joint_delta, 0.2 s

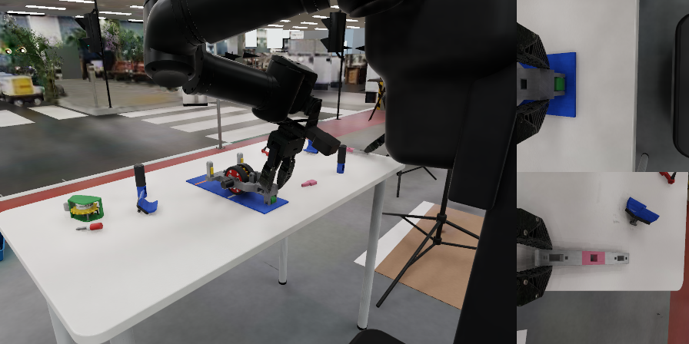R joints 27 -53 -23 -81 -40 21 31, 373 -608 21, 69 11 -72, 14 -99 -1, 22. L joints -78 28 -113 -121 -45 17 -77, 330 9 53, 29 1 -96, -2 100 0, 40. Camera -232 644 403, 65 -68 -34, -72 -70 0

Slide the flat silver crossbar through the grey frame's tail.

R550447431449483528549478 L500500500500500500500460
